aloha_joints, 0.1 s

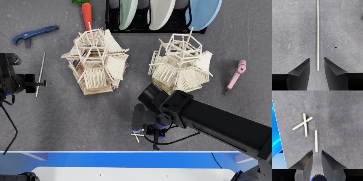R joints 49 96 60 -44 -5 -34, 205 -55 55, 3 20 -98, 99 -14 0, 13. L joints 13 86 53 -28 7 12, 349 364 85, 49 -1 -87, -1 -100 0, 21. Camera -3 10 848, 39 -2 -92, 0 -100 2
[0.219, 1.501, 0.924, -0.489, 0.114, 0.202, 0.23, 0.852, 1.676, 1.044, -0.760, -0.095, -0.593, 0.14]

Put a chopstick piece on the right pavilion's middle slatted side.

[0.219, 1.501, 0.924, -0.489, 0.114, 0.202, 0.24, 0.869, 1.747, 1.018, -0.664, -0.098, -0.610, 0.16]
